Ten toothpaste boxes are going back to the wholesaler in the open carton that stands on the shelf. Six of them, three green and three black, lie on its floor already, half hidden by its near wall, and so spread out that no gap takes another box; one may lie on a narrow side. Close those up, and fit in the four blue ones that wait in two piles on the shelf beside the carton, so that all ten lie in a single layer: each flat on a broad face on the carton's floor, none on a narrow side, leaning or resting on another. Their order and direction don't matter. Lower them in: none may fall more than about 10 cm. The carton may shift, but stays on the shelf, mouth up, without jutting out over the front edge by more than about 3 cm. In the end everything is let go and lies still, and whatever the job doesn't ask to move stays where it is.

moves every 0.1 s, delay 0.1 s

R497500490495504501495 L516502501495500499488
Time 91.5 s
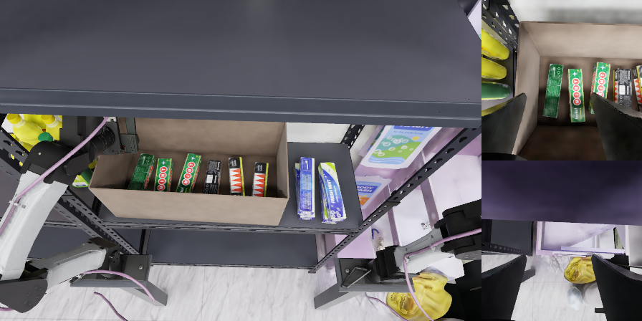C557 R678682326503554584600499497087 L420662377505556583600497496087

R493499481490509502495 L532503502490500499488
R486497465482518504492 L554500503487500497473
R481492452476526504495 L567496505486497494479
R476489446474532505493 L575497503486496491471
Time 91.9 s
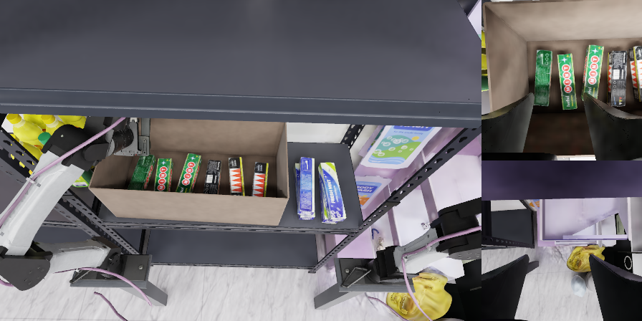C557 R675682318512566574599500484078 L436669376507574567599500490055

R474490445474536506495 L579499503487495489482
R471490449477540505492 L579507503489495488476
R468487453479542504494 L579513502490495487485
R463482461483545501500 L578520501492495487482
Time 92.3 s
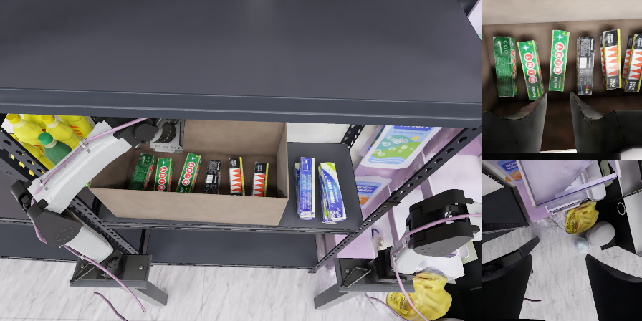C557 R666677303533582548587493452069 L461675376511584554599493491023

R461479467487546498500 L578523501494496487490
R458478475492547494500 L576527502496497487489
R457478480496548491500 L573530502496497487494
R456479484502547487500 L560542499495497490495
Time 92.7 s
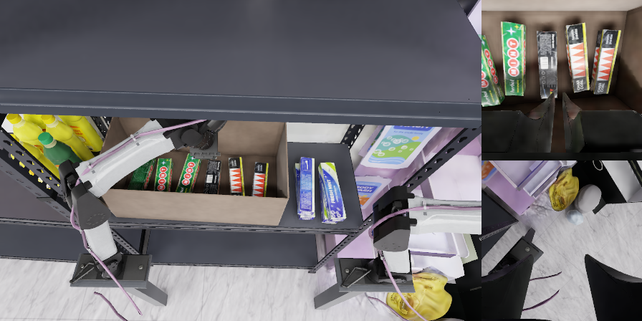C557 R652669295554582519558480421068 L485688376518586547598484492006

R457480487505545484500 L551553497495497493500
R456483491510542481500 L536560495495498496496
R456484493513540478500 L527567494495498498500
R452488500517532473500 L518558495495498499500
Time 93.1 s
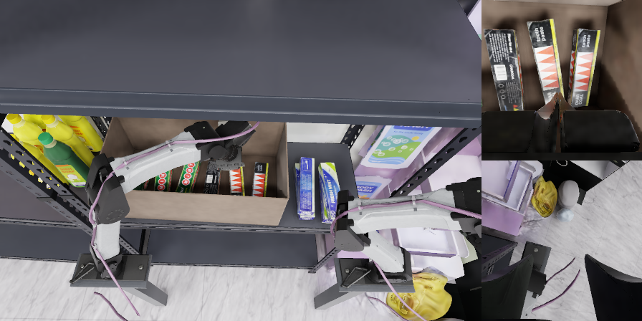C557 R635662293574567497518477404068 L500706376524586545597476494000

R448491505519526469500 L513547495496499499500
R453495504519520472500 L509527497
R462498503517516477500 L505513497
R480500501512509487500 L504505498
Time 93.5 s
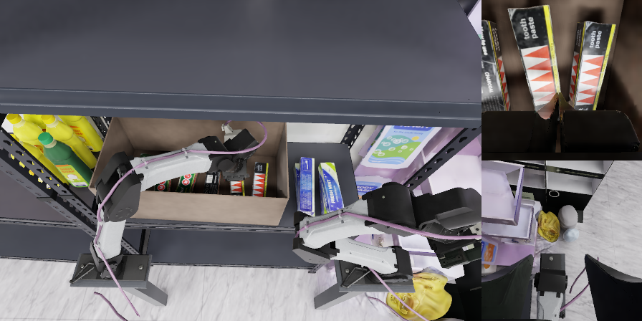C557 R620661296590543491495491401068 L502718375524588542597476496000

R491500500507505493500 L505503499
R497500498504504497500 L504503499
R497499497502503497500 L504502499
R497498497501503497500 L504502499
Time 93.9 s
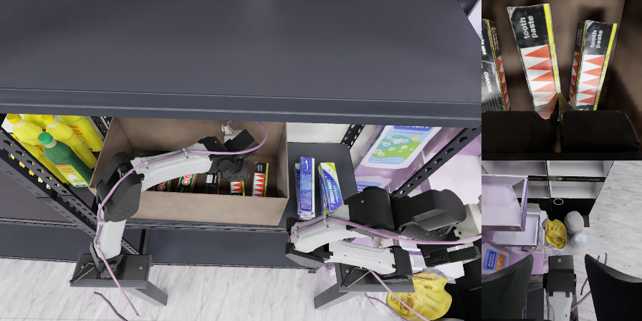C557 R618662297591540491492497400068 L502718375524588542597476496000

R497498497501503497500 L504503499
R497498497501503497500 L504502499
R497498497501502497500 L504502499
R497498497500502497500 L504503499
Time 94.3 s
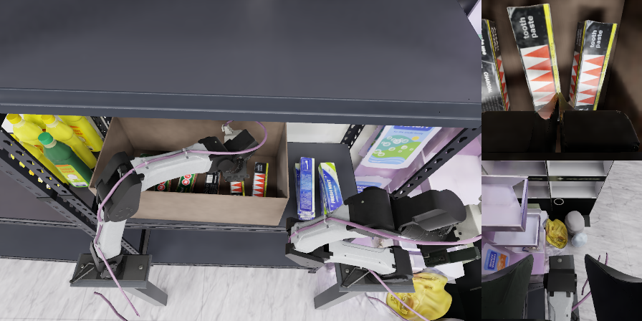C557 R618662297591540491492498400068 L502718375524588542597476496000

R497498497500502497500 L504502499
R497498497500503497500 L504502499
R497497497500503497500 L504502499
R497497497500503497500 L504502499
R497497501500495497500 L508512501502499500500
R497497504500488497500 L511522502503498500500
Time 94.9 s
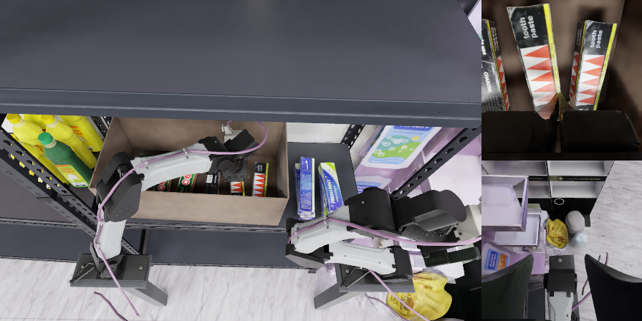C557 R618662297591540493493498400068 L503718375525587543597475496000

R496497510500476497500 L513532501503498500500
R495497513501468497500 L510538501502498501500
R493497515501463497500 L516530504503498500500
R491497514501462497500 L523521507505498498500
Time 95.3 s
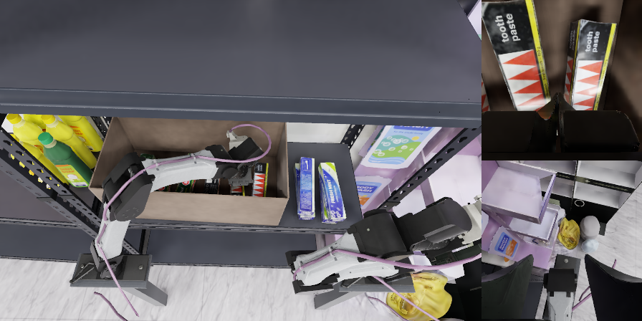C557 R618662302587540528531498405068 L508727375526586544596473495000

R490497513502462497500 L531511505504498497500
R488497511502462498500 L537502503503498497500
R487497509502463498500 L541494504503498496500
R486497508503463498500 L543491504503498494500
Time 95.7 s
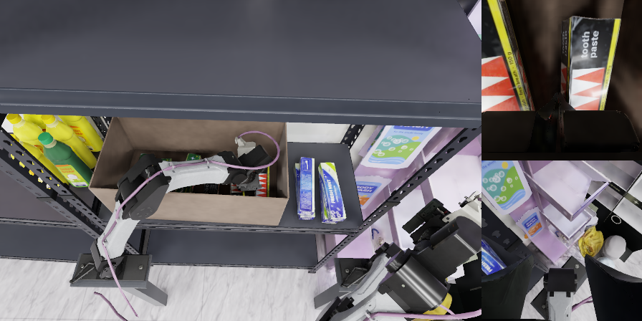C557 R615662308562540567574498433068 L516733375526586545596473495000

R485497506503463499500 L531492504503498495500
R484497504503463499500 L519493504503498496500
R484497502503463499500 L513493504502498496500
R484497500503463500500 L513492503502498496500
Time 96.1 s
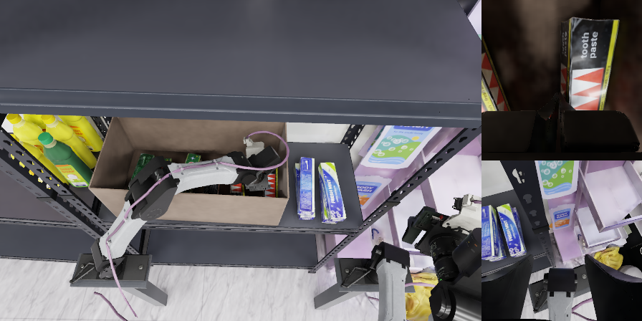C557 R610662312523540589597498476068 L520733375527585545596472495000

R484497498503463500500 L494488506503498502500
R484497497503463501500 L475483508504499507500
R484496496502463501500 L460482511505499512500
R483496496501463502500 L451479512506499515500
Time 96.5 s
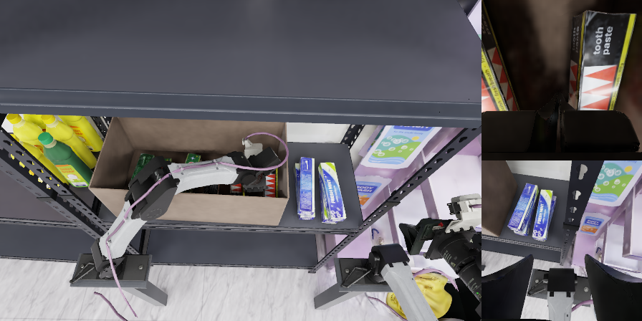C557 R604662313477540589597498526068 L514733373520588544598480495000

R481495496499463502500 L445479516507499516500
R480495497498463502500 L445479518508499515500
R473493498494464501500 L444482518508500514500
R467493498492464500500 L445484518508500512500
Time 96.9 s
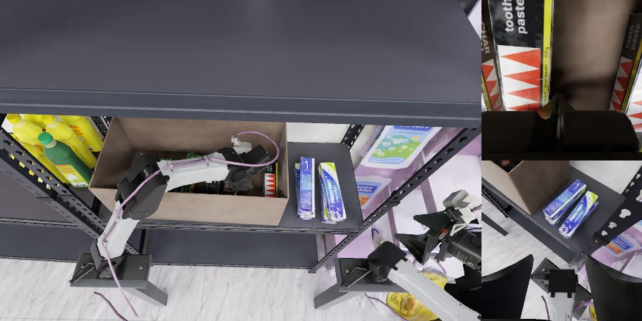C557 R596662312437542566572500569068 L498731374505589545600497496000

R450494510484478496500 L446485517507500510500
R437495521478491493500 L446485517507500508500
R434504537475510490500 L447485516507500506500
R436509544475519491500 L445486515507500506500
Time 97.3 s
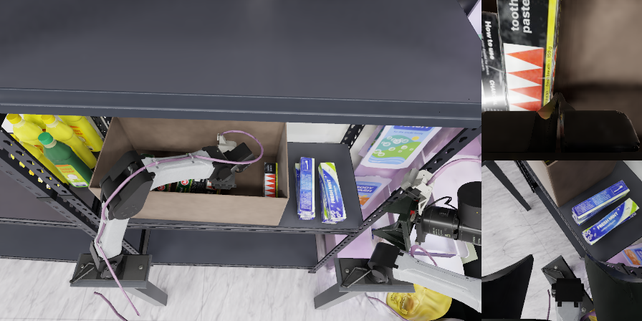C557 R576663319433562541558510581068 L483731376499589546600504495000

R454514553481532492500 L443487514506499507500
R468516563486541493500 L442488514506499508500
R482521569491545493500 L445490513505500508500
R488523572494547493500 L448490512505500508500
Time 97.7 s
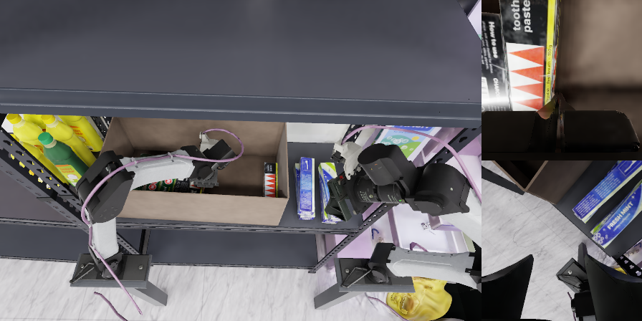C557 R561675336460582541583513555068 L469729377497588547600506496000

R495532571497544492500 L461491511505500508500
R498537570499541493500 L473491510505500507500
R504546563500536494500 L491473508505500503500
R509556555500532493500 L500455506506500500500
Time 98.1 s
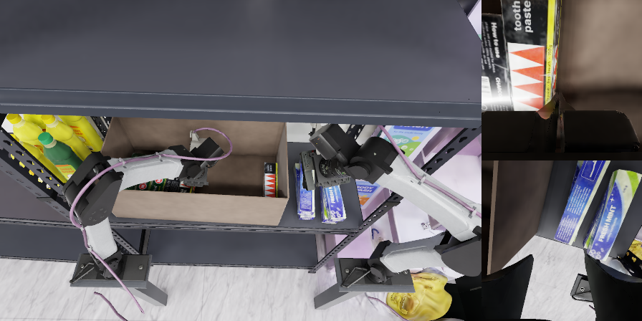C557 R557690357487588546598506517068 L463729377495588546600508495000

R515553539499526493500 L505430505507499497500
R516544529499521494500 L509413504509499493500
R513521518502514497500 L499404508511499489500
R509506512503509498500 L489402511512499486500
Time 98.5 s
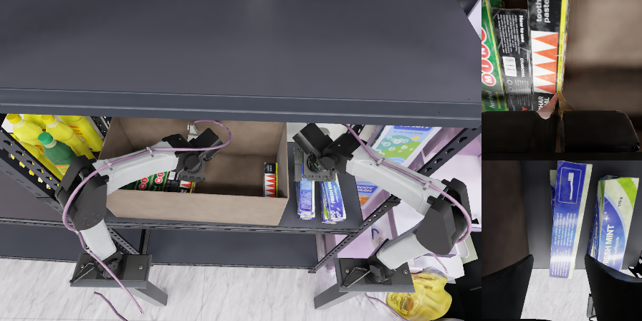C557 R559707366502590543600500496068 L462710375495589545599509494000

R507498508503505499500 L479406508511500485500
R506497508503504499500 L472409508510500484500
R506497507503504499500 L471414504509502484500
R505497507503504499500 L472416502509503484500
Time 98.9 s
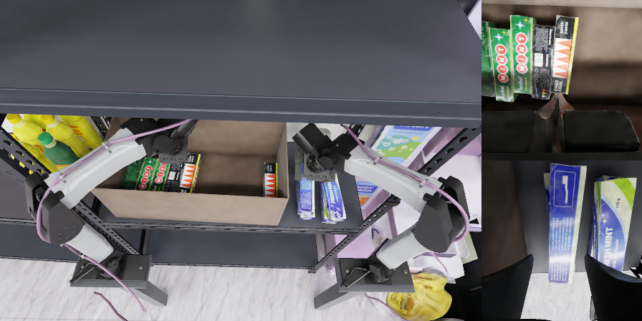C557 R560707366502590543600500495068 L452684376505586551600495498000

R505497507503504499500 L478429500508504486500
R505497507503504499500 L484441500508505488500
R505497507503503499500 L493462499506505492500
R505497507503503499500 L498476499504504495500
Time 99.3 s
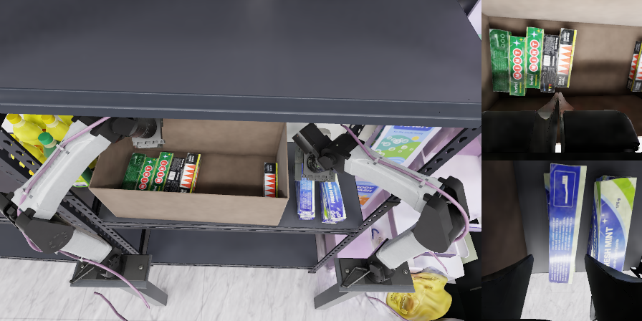C557 R560707366503590543600500494068 L445667377515582555599484497000

R504497506503503499500 L500484499503503497500
R503497505503503499500 L500485501504502497500
R503497505503503499500 L499485502505501498500
R503498505503502499500 L499485502505501498500
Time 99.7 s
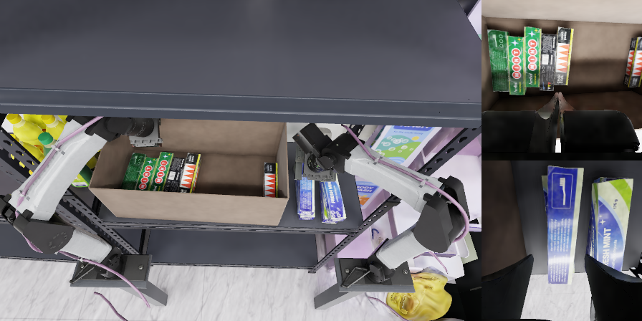C557 R560707366504590544600499493068 L445667376516583554599484495000

R502498504502502499500 L499485502505501498500
R503498504 L498485502505501498500
R503498504 L498485502505501498500
R502498504 L499485502504501498500
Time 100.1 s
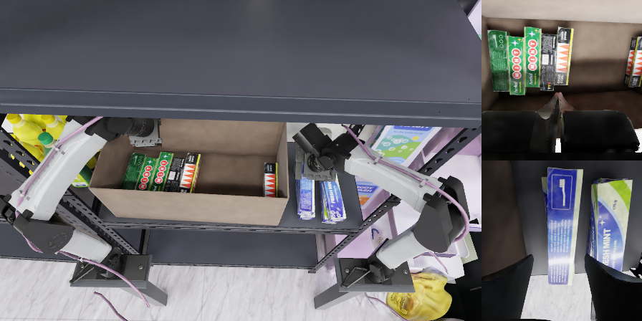C557 R560707367504590544600500493068 L445667376516583554599484495000

R502498504 L499485502504500497500
R503498504 L499485502505500497500
R503497504 L499486502505500497500
R502497504 L499486502504500498500
R502497504 L499486502504500498500
R503508504503503499500 L499486503505500497500
R503519504503504499500 L499486503505500497500
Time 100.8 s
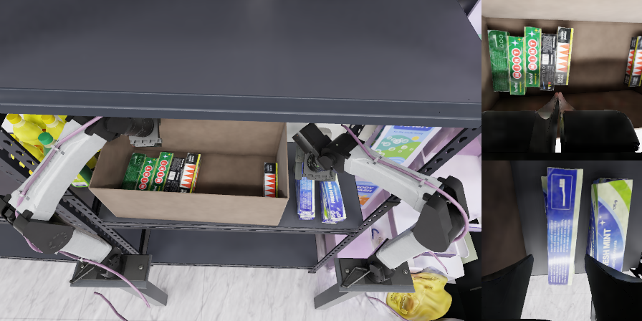C557 R560707367503589545600500493068 L445667376516583554599484495000

R505530502503505498500 L499486502504500498500
R506535500502505498500 L499486502504500498500
R506530500501504498500 L499486503505500497500
R505523500501503498500 L499486503505500497500
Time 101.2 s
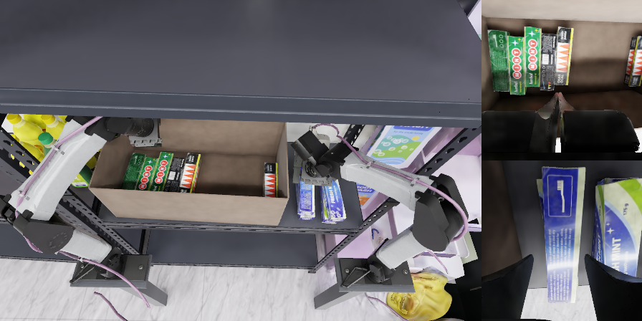C557 R561718367505589546599500489068 L445667376516583554599484495000

R503517502502503498500 L499486502504500498500
R503515502502502498500 L499486502504500498500
R504511501 L499486503505500497500
R504505500 L499486503505500497500
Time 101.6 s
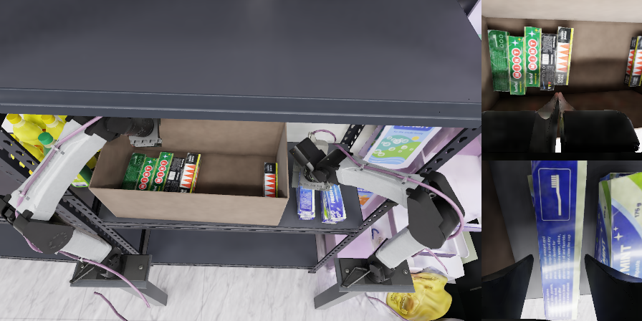C557 R561723367506588546599500488068 L445667376516583554599484495000

R502502500500501499460 L499486503505500498500
R501502499499500499460 L499486502504500498500
R501502499499500500470 L499486503505500497500
R500502499499500500476 L499486503505500497500
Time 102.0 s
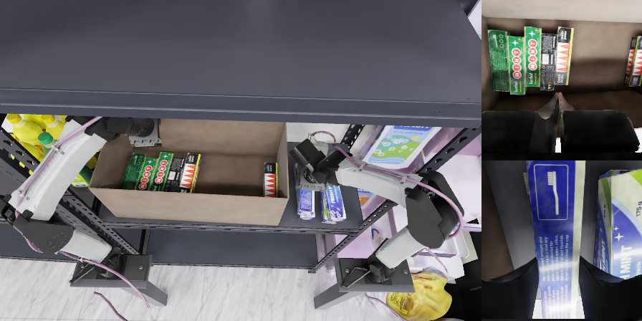C557 R561724367506589546599499488044 L445667376516583554599484495000

R500502499499500500477 L499486503505500498500
R500502499499500500477 L499486502505500498500
R498475503503500502490 L499486503505500498500
R497447507507501504490 L499486503505500497500
R497427508508500505490 L499486503505500497500
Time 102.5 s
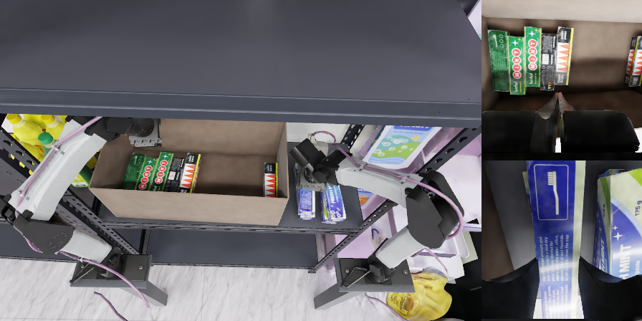C557 R563722365509590543599496488044 L445667376516583554599484495000

R493413512511500507490 L499486503504500498500
R492406512512498508490 L499486503504500498500
R494407507511496506490 L499486503505500497500
R491412507510494504490 L499486503505500498500
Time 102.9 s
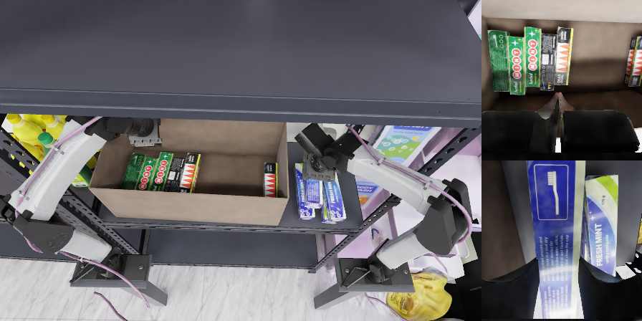C557 R563699365507589545599498488044 L445667376516583554599484495000

R488416507509492503490 L499486502504500498500
R473422509510493503490 L499487502504500498500
R460431508510494502490 L499486503504500498500
R456451508509496501490 L499486503504500498500
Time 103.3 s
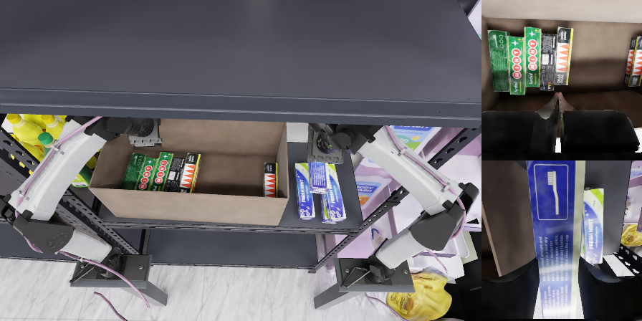C557 R557675366503587549600499496044 L445667376516583554599484495000

R460465508509500501490 L499486503505500498500
R477478507508502501490 L499487503504500498500
R489483506508503502490 L499487503504500498500
R499484505507503503490 L499487503504500498500
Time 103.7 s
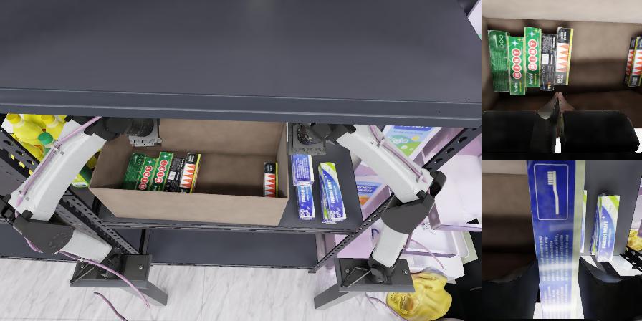C557 R546671367503586551600498499044 L445667376517582554599484495000

R501483504507503503490 L499487503504500498500
R500483503507502503490 L499487503504500498500
R500483503507502503490 L499489502504500498500
R500484503506501502490 L499493501
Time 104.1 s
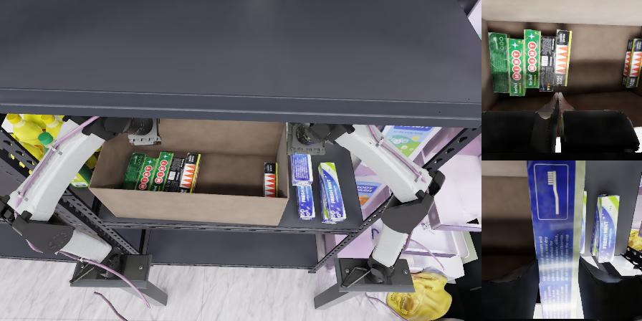C557 R546671368503586551600498497044 L445665376517581556598483495000

R500484503506501503490 L499495500
R500484503506501503490 L499495500
R500484503506501502490 L499495500
R500484503506501502490 L499495500
R500484503506501502490 L499496500
R500485503506501502490 L499498500
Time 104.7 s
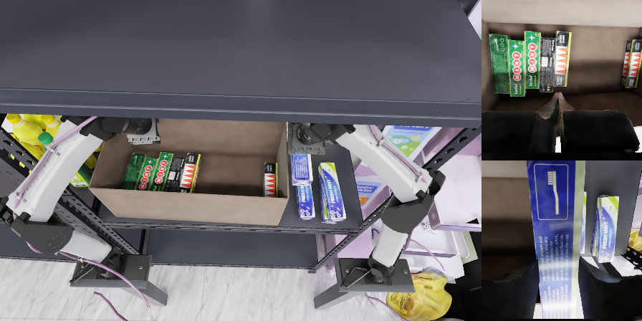C557 R546670368503586552600498497044 L445664376518580557598482494000

R500486503506501502490
R500486502506501502490
R500486502506501502490
R500486502506501502490
R500486502505501502490
R500486502505501502490
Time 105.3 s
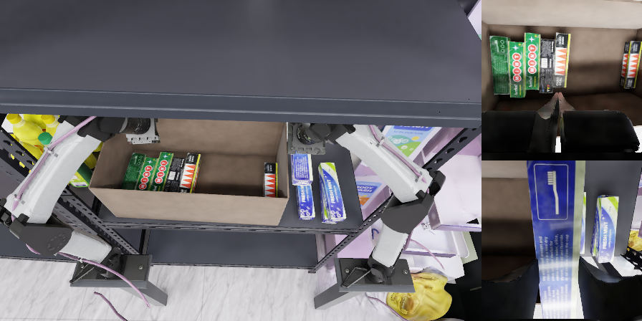C557 R546670368503585552600498497044 L445663376518580558598482494000

R500486502505501503490
R500488502504500502490
R501489502504500502490
R500489502504500502490
R500489501504500502490
R501489501504500502490
R501489501504500502490
R501489501504500502490
R500489501504500502490
R501489501504500502490
R501489501504500502490
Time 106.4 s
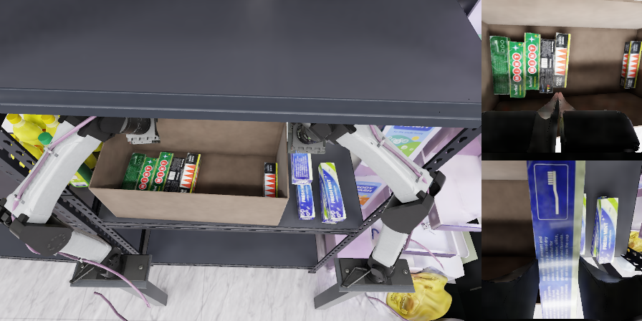C557 R546669368503585553600498497044 L445663376518580557598482494000

R500489501504500502490
R501489501504500502490
R501489501504500502490
R484490501503500506490
R467490501502499511490
R444494503502499516490
R428504503499499518490
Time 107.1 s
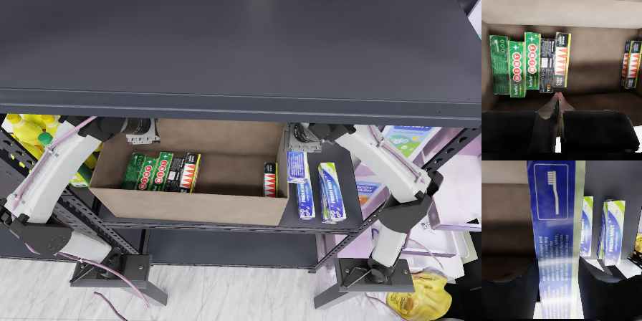C557 R539667369496583556600507498043 L445663376518580557598482494000

R427528502495500513490
R432546501492500509490
R444559501492501504490
R452564501492501501490
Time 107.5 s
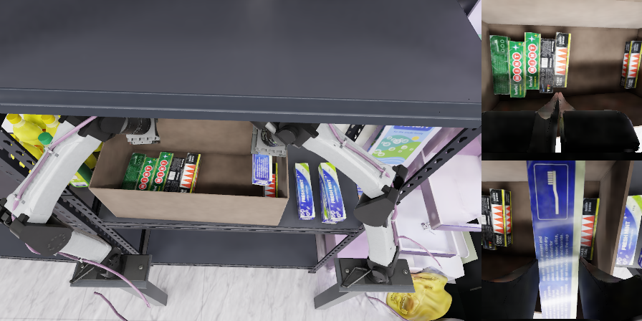C557 R515680372486584553598518499044 L445663376518580557598482494000

R457563501492501499490
R456560503493501500490
R461562501494501500490
R464561500495500500490
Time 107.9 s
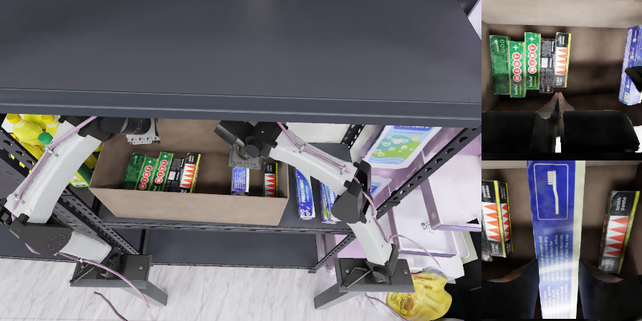C557 R502703373489588547599514496043 L445663376518580557598482494000

R473555498497500500490
R479556498
R488547497
R494539496498501497490
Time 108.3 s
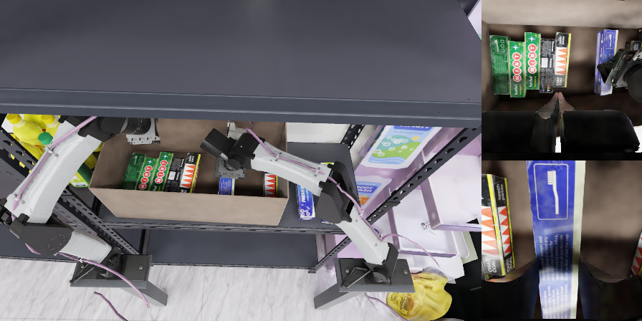C557 R493719374488588547599515497043 L445663376518580557598482494000

R497530497498501498490
R497527497
R499526497
R500528497
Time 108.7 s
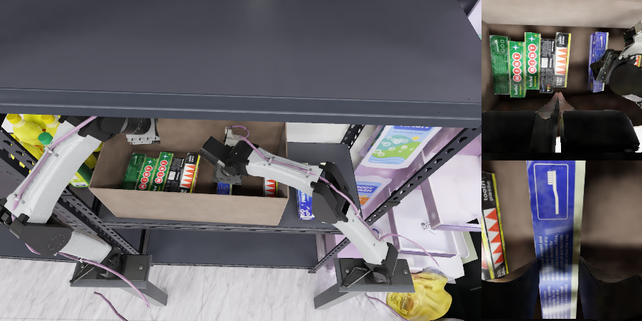C557 R492726374488588546599516496043 L445663376518580557598482494000

R501523496499500497490
R502517496499500497490
R502512496498500498515
R501510497498500498515
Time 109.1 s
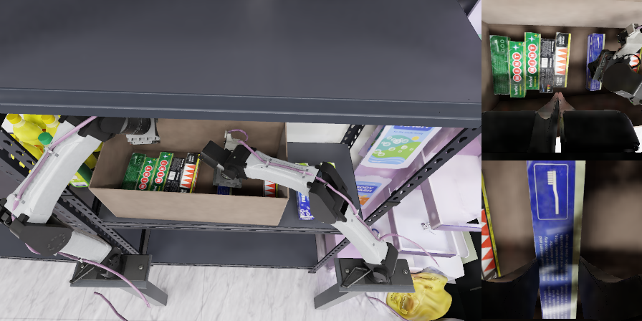C557 R492729374489588546599515496045 L445663376518580557598482494000

R501510498498500498513
R501510498
R501476500500500502500
R501444501503500505500
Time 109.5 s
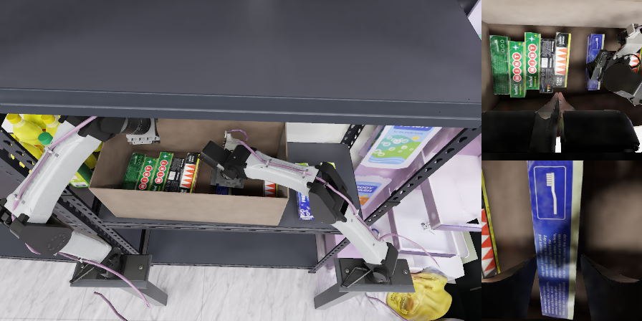C557 R493729374490589545599513496058 L445663376518580557598482494000

R505422503504500506500
R509408504505499507500
R523408501506500507500
R536417498506500506500
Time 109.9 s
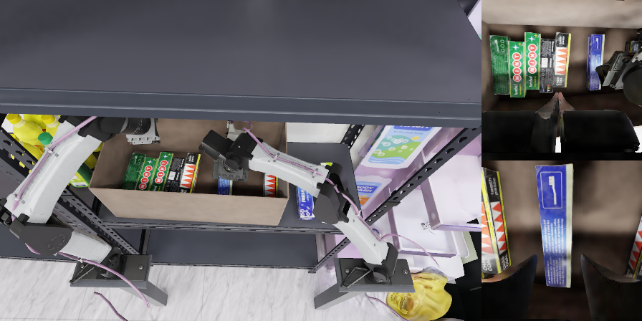C557 R496709372488588546599515496058 L445663376518580557598482494000

R547420497506500505500
R554425497506500503500
R554425496507499503500
R554425494507499504500
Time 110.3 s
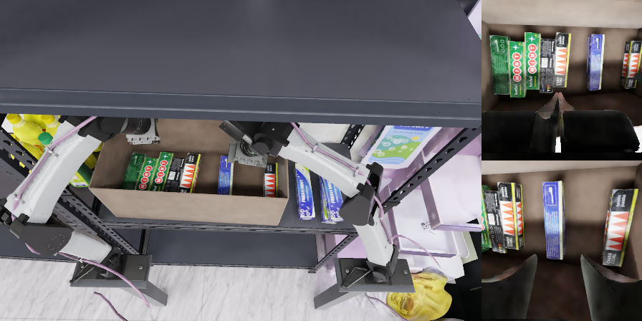C557 R510682370483584552597522497058 L445663376518580557598482494000

R565445493504498500500
R574463493502498497500
R584483492500498493500
R584498491499497491500
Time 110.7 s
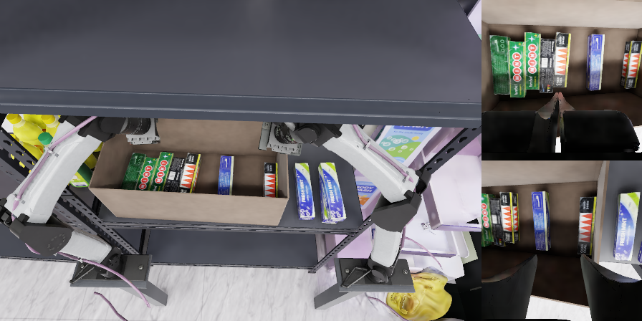C557 R533667368484581556597522496058 L445663376518580557598482494000

R583506491498496490507
R582507491498496490507
R581512490497495490506
R578517489497494489500
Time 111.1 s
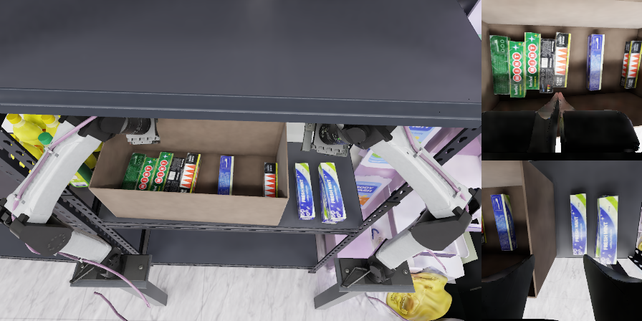C557 R562668366494583555599513493065 L445663376518580557598482494000

R562540488497492488500
R546561488496491486500
R526578485493490486500
R515584485492491487500
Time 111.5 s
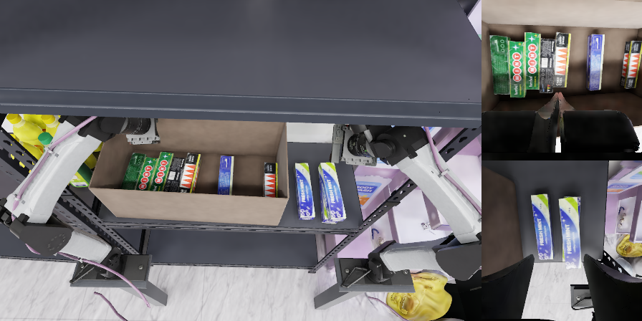C557 R579683364501584555600502497066 L445663376518580557598482494000

R510570487494493490500
R510555488496495492500
R506529491498496495500
R504513493499497496500
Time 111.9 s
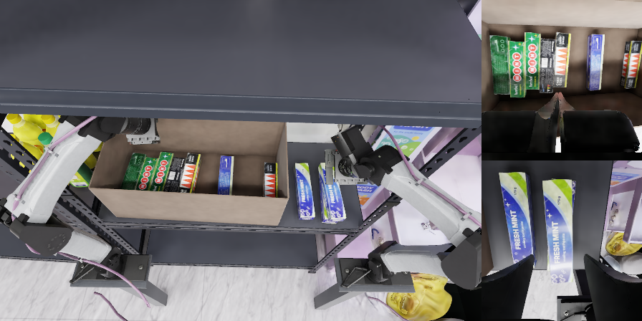C557 R582703361505586550600494501066 L445663376518580557598482494000

R502504496500498498500
R502503496
R502504496
R502504496
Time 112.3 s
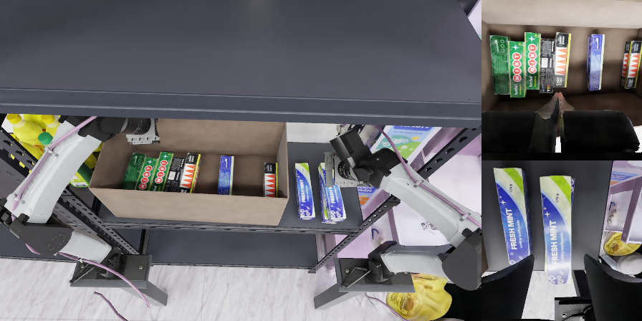C557 R582703361506586551600493501066 L445663376518580557598482494000

R502504496499498499500
R502504496
R502504496
R502504496
R502504496
R501503497
R500502498
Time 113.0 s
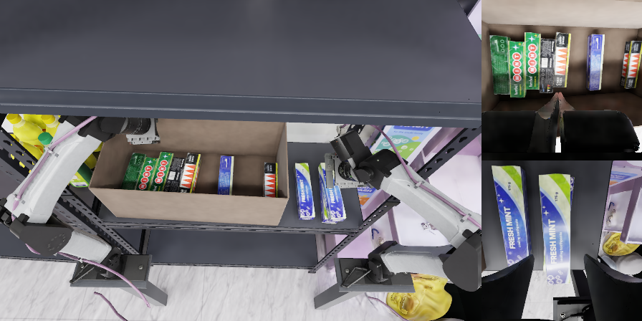C557 R582704361506586551600492502066 L445663376518580557598482494000

R500502498
R500501498
hold
hold
